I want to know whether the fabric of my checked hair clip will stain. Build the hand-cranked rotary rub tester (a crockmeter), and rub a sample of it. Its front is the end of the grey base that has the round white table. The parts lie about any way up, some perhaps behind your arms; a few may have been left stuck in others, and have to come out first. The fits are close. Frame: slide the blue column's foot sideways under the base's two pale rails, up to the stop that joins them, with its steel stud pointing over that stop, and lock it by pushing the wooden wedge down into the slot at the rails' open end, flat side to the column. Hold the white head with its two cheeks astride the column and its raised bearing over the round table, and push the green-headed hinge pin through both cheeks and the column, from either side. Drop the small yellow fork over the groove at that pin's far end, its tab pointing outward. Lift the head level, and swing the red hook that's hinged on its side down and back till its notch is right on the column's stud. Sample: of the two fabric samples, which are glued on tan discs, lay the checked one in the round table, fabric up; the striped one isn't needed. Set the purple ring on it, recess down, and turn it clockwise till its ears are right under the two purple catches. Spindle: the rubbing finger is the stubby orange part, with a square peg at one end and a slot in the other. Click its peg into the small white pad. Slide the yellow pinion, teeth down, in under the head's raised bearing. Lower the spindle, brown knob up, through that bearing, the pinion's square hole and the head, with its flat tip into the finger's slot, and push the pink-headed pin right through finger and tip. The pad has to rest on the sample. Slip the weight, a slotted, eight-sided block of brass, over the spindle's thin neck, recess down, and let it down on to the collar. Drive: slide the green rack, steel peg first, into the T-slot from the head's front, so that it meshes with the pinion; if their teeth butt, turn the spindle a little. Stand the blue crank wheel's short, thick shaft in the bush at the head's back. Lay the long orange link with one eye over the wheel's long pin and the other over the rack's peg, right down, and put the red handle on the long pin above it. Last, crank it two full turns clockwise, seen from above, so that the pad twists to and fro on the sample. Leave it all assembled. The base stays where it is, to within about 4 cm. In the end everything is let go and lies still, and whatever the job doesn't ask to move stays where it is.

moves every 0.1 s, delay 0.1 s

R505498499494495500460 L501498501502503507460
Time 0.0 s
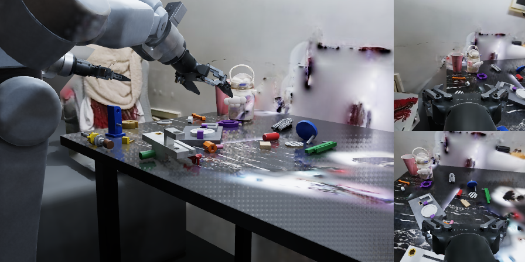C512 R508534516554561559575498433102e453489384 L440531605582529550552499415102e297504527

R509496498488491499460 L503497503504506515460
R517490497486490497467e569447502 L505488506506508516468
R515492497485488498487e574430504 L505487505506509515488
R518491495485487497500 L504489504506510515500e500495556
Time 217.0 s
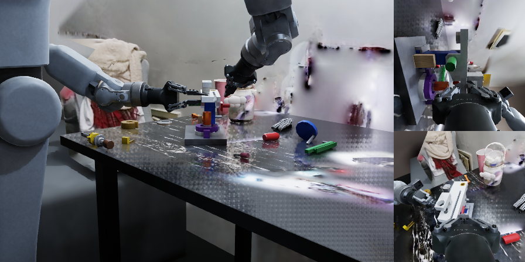C512 R515541562466562571594522526000e511428454 L504540564597500475500400501016e354496604

hold
R500498502
R500498502
R500498502
R500499502
R500499502
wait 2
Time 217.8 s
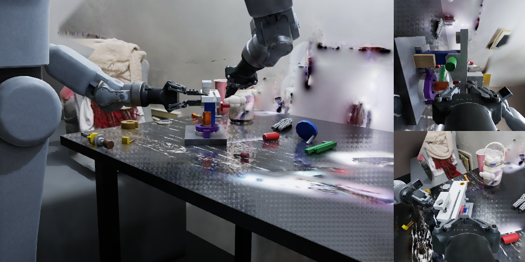C512 R515541562466562571594522527000e511429454 L504540564597500475500400501016e354496604

hold
R500503500501500501500
R500508499 L499499500500500499490
R501511498
R501510499500501501500
R500509500
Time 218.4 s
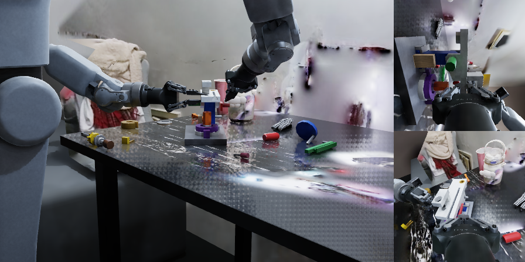C512 R515544562465561571594523527000e512431454 L504540564597499475500400501016e354496604

R500509499
R500509499
R500510499
R500510500
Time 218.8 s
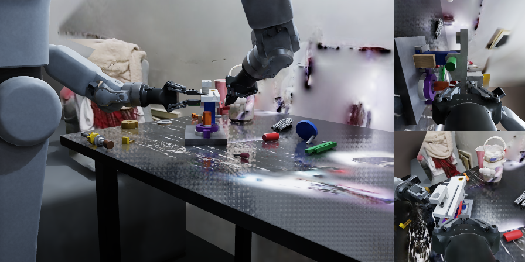C512 R515547562465560572594523526000e512434455 L504540564597499475499400501016e354496604

R500510500
R500510501
R500510501
R500510502
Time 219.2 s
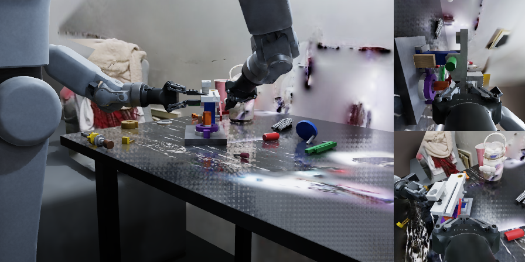C512 R515550562465560572594523526000e512437457 L504540564597499475499400501016e354496604

R500510503e500511501
R500509504e500511501
R501508504
R501507504
